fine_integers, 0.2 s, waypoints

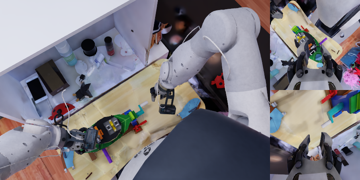R 308 -212 116, -2 25 -97, 56 80 20, 33. L 274 131 241, -43 -56 -71, -74 67 -7, 37. Camera 131 39 1150, 25 -17 -95, -57 -82 0
30803,-21192,11649,-8910,-28976,-3561,3330,27403,13082,24079,9478,-22171,4853,3684

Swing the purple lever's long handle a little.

29159,-23428,11191,-10410,-28522,-3329,3418,26848,13624,23656,10291,-21184,5001,3750
